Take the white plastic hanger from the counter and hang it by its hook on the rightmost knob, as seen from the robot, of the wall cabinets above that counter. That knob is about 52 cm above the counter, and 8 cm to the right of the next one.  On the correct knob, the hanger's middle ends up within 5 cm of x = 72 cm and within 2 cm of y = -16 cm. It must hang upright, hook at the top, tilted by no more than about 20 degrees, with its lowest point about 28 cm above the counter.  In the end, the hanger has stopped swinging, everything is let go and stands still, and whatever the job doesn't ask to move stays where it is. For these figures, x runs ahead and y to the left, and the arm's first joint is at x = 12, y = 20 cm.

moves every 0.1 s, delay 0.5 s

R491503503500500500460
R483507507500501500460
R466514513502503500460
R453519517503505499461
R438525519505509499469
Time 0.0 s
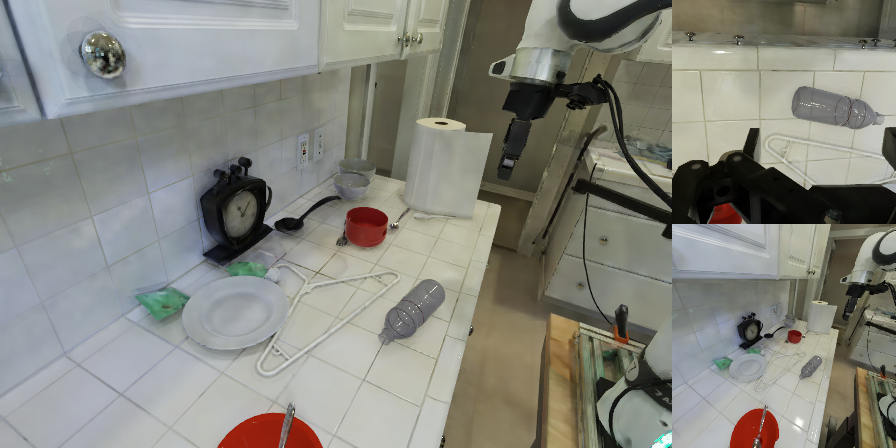C530 R582566410490599486459483410083e665485328

R428529521506511499478
R422532521507512501487
R421535520508512502495
R421537518508512504500
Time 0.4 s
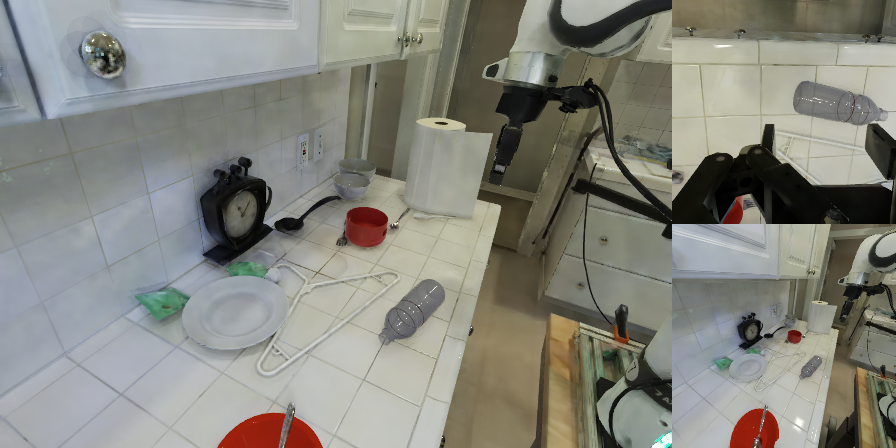C530 R576569412489599488458485411055e661484331

R422538516509512505500
R423539514508511506500
R423540512508510506500
R423542510507509506500
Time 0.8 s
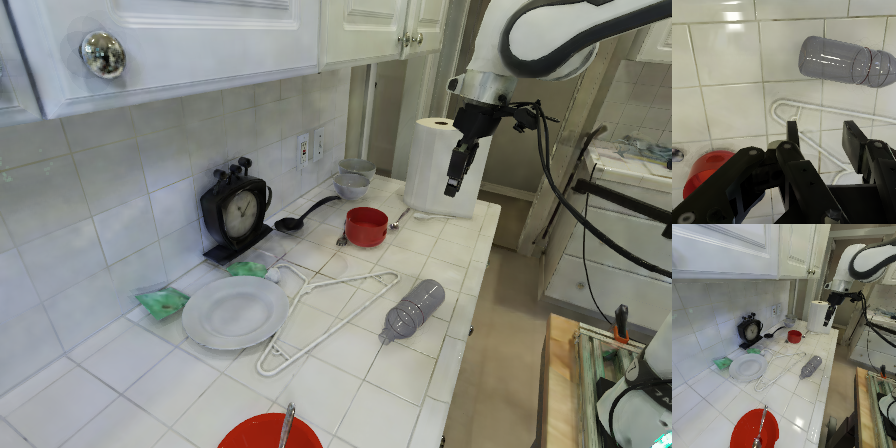C530 R553580417487599499448493415034e646480340

R423543510507508506500
R424546509506508505500
R426548509505507505500
R427551509504507503500
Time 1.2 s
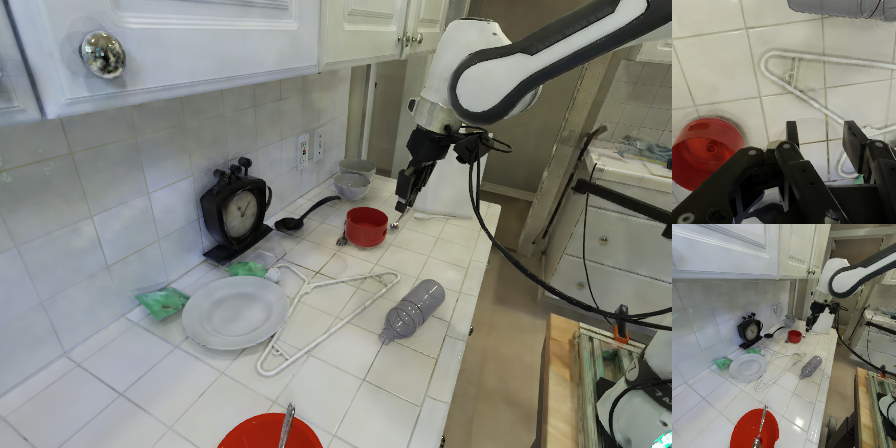C530 R532592419482598510441497419034e629481347

R428553509503506501500
R430556510498507497500
R431559511495508493500
R444555514489508488500
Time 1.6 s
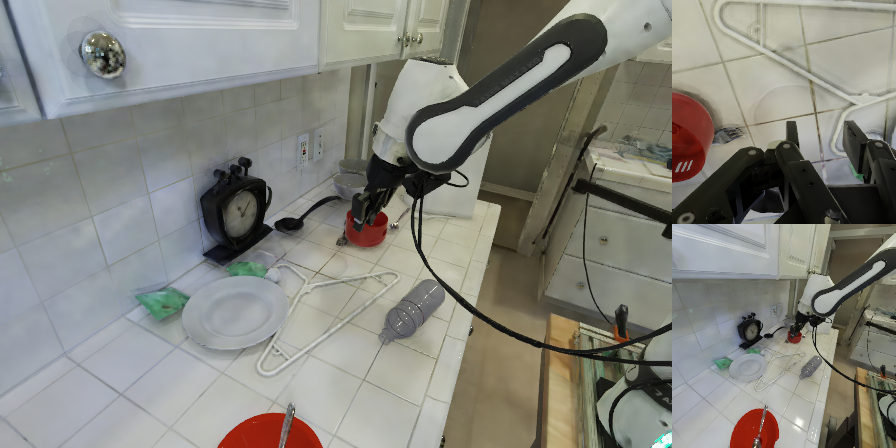C530 R514604419477596516436497423034e614485353

R456549515485509483500
R470535514485508484500
R478522514486507487500
R485512511490505492500
